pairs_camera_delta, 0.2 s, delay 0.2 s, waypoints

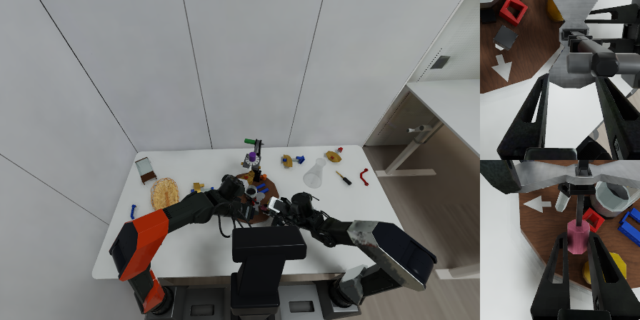R 96 185 784, -72 -6 70, 41 -84 35, 16. L 43 184 735, 63 28 72, 74 7 -67, 37. Camera 831, -2 -62 -79

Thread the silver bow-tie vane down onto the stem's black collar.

R: position x=+0 y=-1 z=-1 rotation rx=+0.2 ry=+0.2 rz=+0.2 grip=-16 | L: position x=+4 y=+4 z=+5 rotation rx=+0.1 ry=-0.3 rz=+0.7 grip=-37
